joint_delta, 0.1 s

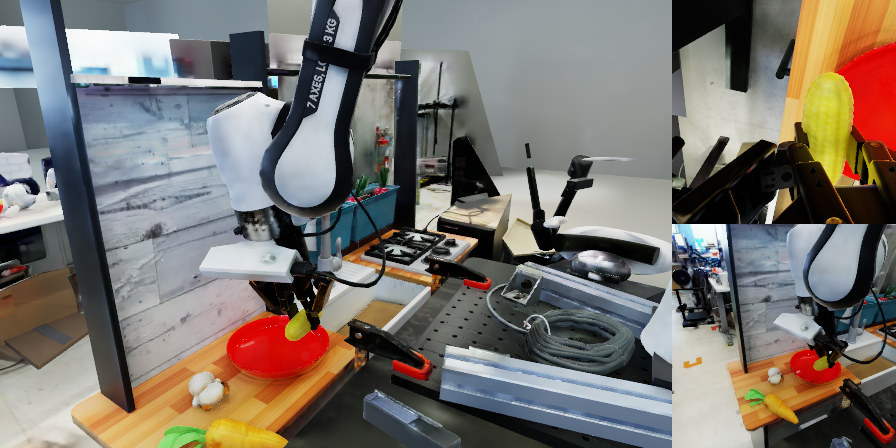R joints 22 37 -9 -125 -18 152 109, 487 77 103, -9 -26 -96, 97 20 -14, 29. Camera 107 522 440, 56 -78 -29, -81 -58 0

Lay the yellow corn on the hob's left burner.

R477497478478475548470471
